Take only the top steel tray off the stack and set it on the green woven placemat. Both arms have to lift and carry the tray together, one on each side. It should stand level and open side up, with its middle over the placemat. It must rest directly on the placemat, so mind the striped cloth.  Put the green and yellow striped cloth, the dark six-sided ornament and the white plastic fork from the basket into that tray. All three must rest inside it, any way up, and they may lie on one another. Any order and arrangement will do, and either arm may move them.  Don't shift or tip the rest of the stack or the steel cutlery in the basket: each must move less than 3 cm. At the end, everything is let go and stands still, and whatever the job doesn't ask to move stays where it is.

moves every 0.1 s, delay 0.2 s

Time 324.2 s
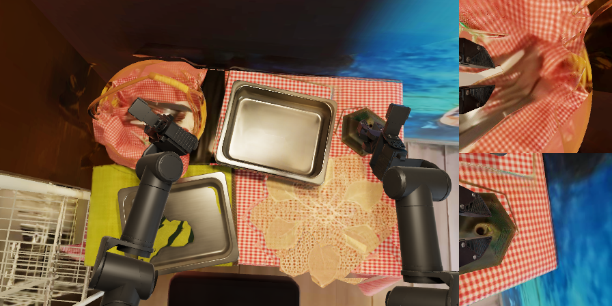C579 R606766326513579559598500478015e591688210 L435772327455581537560496580014e444698223

R500504497499500500485 L503504498499501500487
R500504497499500500485 L503504498499500500487
R500499497 L502499497
R500495497 L502494496
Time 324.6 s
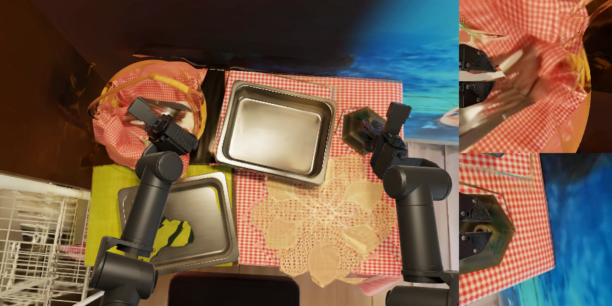C579 R606766326513579559598500478015e591688210 L436772327455581537559496580014e444699223

R501489497 L500487497
R501483499 L498482498
R501481502 L499482499e485503497
R501482503 L499486499e486501498
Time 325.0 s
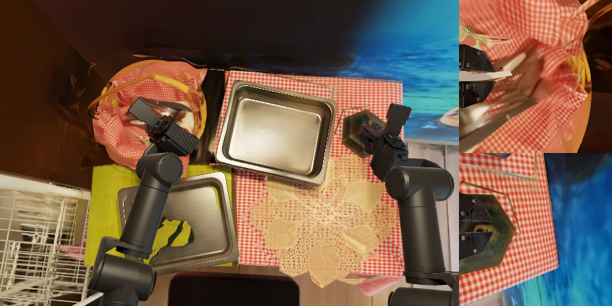C579 R606764323513581557598500478015e593688209 L437768325455582536560497580014e442700221

R501489503 L496490501
R501493503 L499494502
R501495503 L499497501
R501495503 L498498501
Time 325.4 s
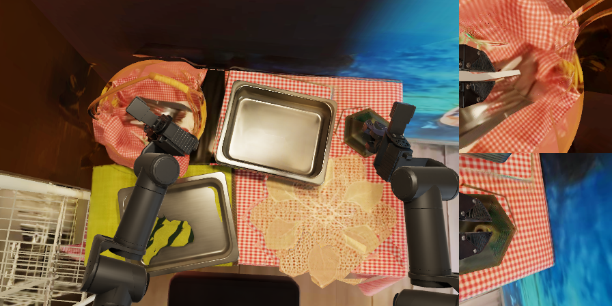C579 R606761323513581558598500478015e594687208 L437765325456582536560497580014e439700221

R501495503 L498498501
R501495503 L499498501
R500496503 L499498501
R500496503
R500497502
R500498502
